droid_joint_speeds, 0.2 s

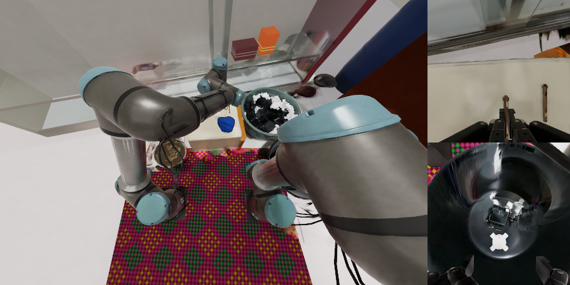R joints 16 -97 132 -125 -90 21, 227 -571 94, -1 0 -100, 100 -8 -1, 87. L joints 56 -56 87 -121 -92 -216, 630 -19 51, -2 -3 -100, 4 -100 3, 7. Camera 67 9 747, 38 1 -93, 2 -100 -1

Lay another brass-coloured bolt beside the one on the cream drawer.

[0.00, 0.00, 0.00, 0.00, 0.00, 0.00, 0.00, -0.05, 0.09, -0.10, 0.01, 0.00, -0.05, 1.00]
